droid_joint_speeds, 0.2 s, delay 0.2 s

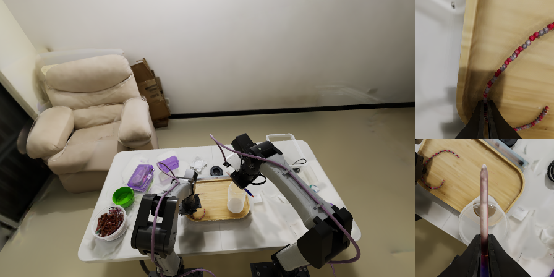R joints 23 85 87 -77 -3 -12, 273 -74 244, 20 15 -97, 57 -82 -1, 7. L joints -13 95 51 -45 0 -26, 256 143 43, 1 0 -100, 23 -97 0, 3. Camera -109 57 893, 70 -2 -71, -6 -100 -3

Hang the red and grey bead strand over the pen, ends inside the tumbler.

[0.00, -0.04, -0.19, 0.16, 0.00, 0.00, 0.98, 0.00, 0.00, 0.00, 0.00, 0.00, 0.00, 1.00]
